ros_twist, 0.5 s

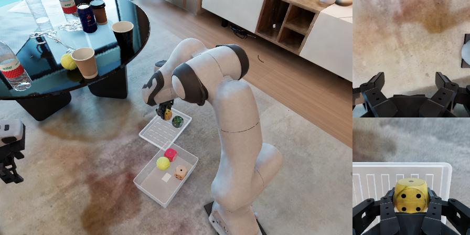R 571 -279 50, -1 -1 -100, 54 -84 0, 46. L 326 322 306, -1 0 -100, -100 2 1, 85. Camera -200 -7 973, 60 -26 -76, -40 -92 0

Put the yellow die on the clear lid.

right_twist: {linear: {x: 0.000, y: -0.001, z: -0.023}, angular: {x: 0.00, y: 0.00, z: 0.00}}
right_gripper: {position: 0.069}
left_twist: {linear: {x: 0.000, y: 0.000, z: 0.000}, angular: {x: 0.00, y: 0.00, z: 0.00}}
left_gripper: {position: 0.085}
